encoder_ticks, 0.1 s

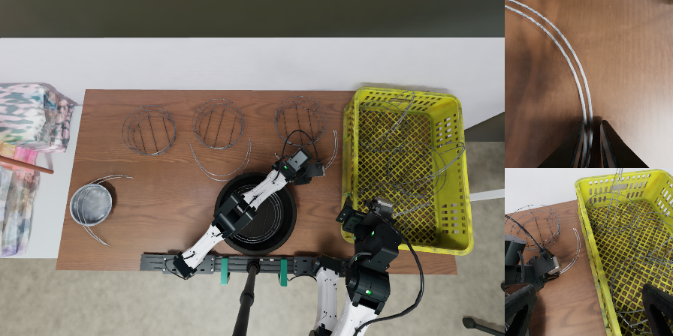R joints -17 42 66 -59 -1 -1, 214 -316 340, 79 -24 -57, -29 -96 0, 90. L joints -47 147 116 -26 22 31, 370 -232 14, 7 -61 -79, -99 -10 -1, 15. Camera 149 -1 1102, 22 1 -98, 2 -100 -1
1849,2531,2802,1379,2032,2042,90,1508,3722,3369,1747,2300,2400,15

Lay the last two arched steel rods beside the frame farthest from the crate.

1849,2531,2802,1379,2032,2042,91,1507,3700,3395,1698,2290,2401,15
